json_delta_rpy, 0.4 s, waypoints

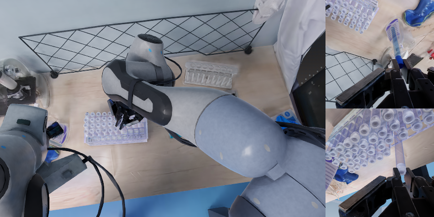R 410 149 171, -40 40 -82, -67 -74 -3, 15. L 342 320 372, 37 21 -90, -48 88 0, 12. Camera 171 30 979, 33 -4 -94, -14 -99 0

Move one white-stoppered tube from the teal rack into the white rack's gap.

{"right": {"position": {"x": -2.0, "y": 0.3, "z": -16.0}, "rotation": {"roll": -0.1, "pitch": 0.2, "yaw": 0.2}, "grip": 0.00}, "left": {"position": {"x": 0.1, "y": 0.0, "z": -0.6}, "rotation": {"roll": 0.1, "pitch": 0.1, "yaw": -0.4}, "grip": 0.00}}
